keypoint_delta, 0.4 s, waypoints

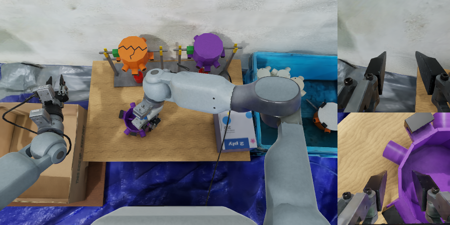R -110 977 220, -22 94 -26, -77 0 64, 34. L -430 800 373, -20 31 93, 98 0 21, 38. Camera 1184, -2 96 28, 100 2 0

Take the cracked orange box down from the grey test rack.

R508465508502499497495499503 L500500500496500499504500501
